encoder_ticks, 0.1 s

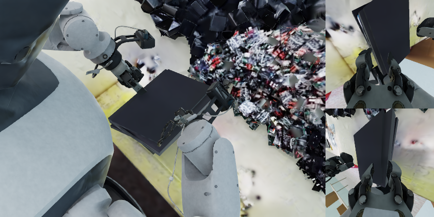R joints -76 -47 56 -127 -22 43 53, 335 -76 151, 37 50 -78, 9 -86 -51, 37. L joints 71 -43 -50 -125 20 31 -56, 311 87 147, 25 -50 -83, -28 -86 44, 39. Camera 37 -287 987, 30 30 -91, 71 -70 0
1180,1510,2686,604,1801,2540,2650,37,2858,1558,1477,627,2277,2403,1414,39

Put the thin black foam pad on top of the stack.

1161,1536,2717,595,1826,2505,2651,77,2891,1587,1441,613,2244,2382,1440,79
